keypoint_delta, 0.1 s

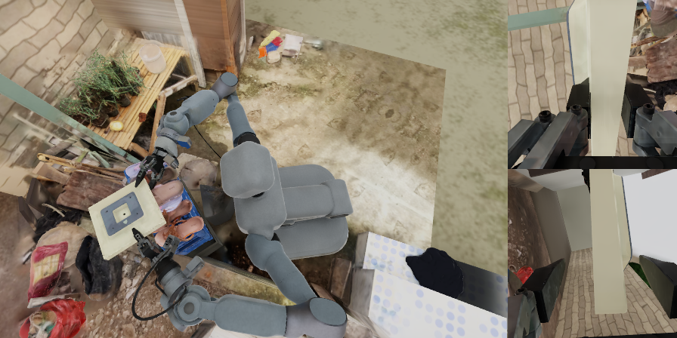R -391 795 228, -28 -10 -96, -11 -99 13, 65. L -374 770 82, -72 17 67, 10 98 -14, 20. Camera 1307, 0 93 36, 100 0 0

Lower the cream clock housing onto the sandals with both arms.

R500499500496458505505539495 L500500500498480503502520497
